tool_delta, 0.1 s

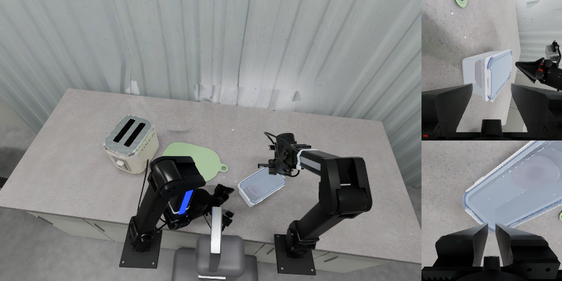R 284 874 450, 2 97 25, -100 0 6, 11. L 86 871 349, 76 41 50, 35 -91 23, 54. Camera 984, 2 82 57, 100 -2 0

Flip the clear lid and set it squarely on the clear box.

R463490480500499499536 L504490489507498501506
